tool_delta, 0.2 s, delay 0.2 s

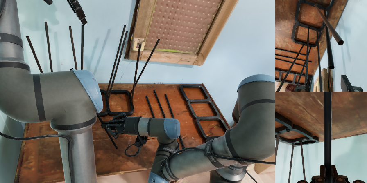R 5 731 514, -83 50 26, -30 1 -96, 11. L -155 418 821, 39 89 24, -51 -1 86, 46. Camera 920, 14 69 71, 98 -20 0

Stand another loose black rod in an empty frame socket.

R430472559514475501489 L500500500500500500501
